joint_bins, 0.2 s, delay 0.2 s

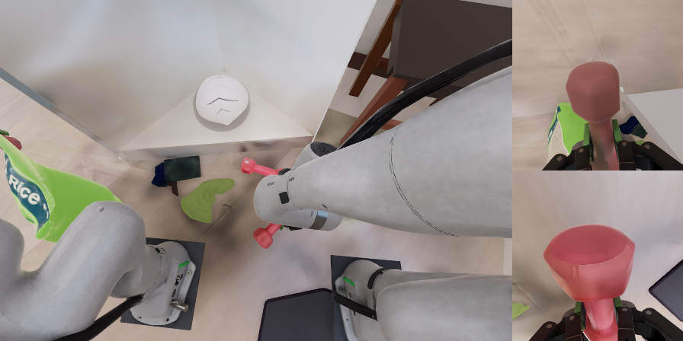R joints 9 6 42 -164 53 158 43, 164 -38 121, -31 20 -93, -66 -75 6, 34. L joints 73 38 -12 -80 -5 103 4, 333 871 269, 8 -32 -94, 87 -43 22, 27. Camera 63 7 824, 36 6 -93, 9 -100 -3

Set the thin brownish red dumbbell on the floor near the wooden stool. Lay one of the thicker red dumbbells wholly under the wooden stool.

125 123 125 126 132 126 132 0 127 122 130 130 129 121 124 0
